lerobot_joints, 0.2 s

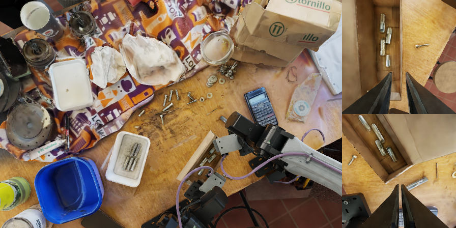R joints 28 64 33 -52 -11 -52, 142 -118 73, 3 22 -97, 99 -16 -1, 5. L joints -75 51 21 -38 0 -9, 49 50 58, 10 -36 -93, -91 -40 6, 26. Camera 302 45 948, 3 -2 -100, -51 -86 0
{"right_j1.pos": 27.8, "right_j2.pos": 64.3, "right_j3.pos": 33.4, "right_j4.pos": -51.7, "right_j5.pos": -10.8, "right_j6.pos": -51.6, "right_grip.pos": 5, "left_j1.pos": -75.0, "left_j2.pos": 51.1, "left_j3.pos": 21.1, "left_j4.pos": -38.5, "left_j5.pos": -0.2, "left_j6.pos": -9.5, "left_grip.pos": 29}

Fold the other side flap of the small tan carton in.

{"right_j1.pos": 27.8, "right_j2.pos": 64.4, "right_j3.pos": 33.4, "right_j4.pos": -51.3, "right_j5.pos": -10.5, "right_j6.pos": -50.8, "right_grip.pos": 4, "left_j1.pos": -75.2, "left_j2.pos": 51.0, "left_j3.pos": 20.3, "left_j4.pos": -36.8, "left_j5.pos": 0.1, "left_j6.pos": -9.0, "left_grip.pos": 30}
